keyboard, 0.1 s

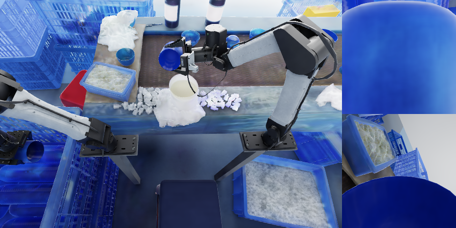R 11 510 546, -98 19 2, -16 -89 42, 87. L -574 737 231, -1 100 0, 2 0 100, 87. Camera 665, 3 87 50, 100 -3 0

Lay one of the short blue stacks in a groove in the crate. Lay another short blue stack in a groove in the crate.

R> a6 r3 s2 i3 q2 j1 x15 L> a2 f14 x14
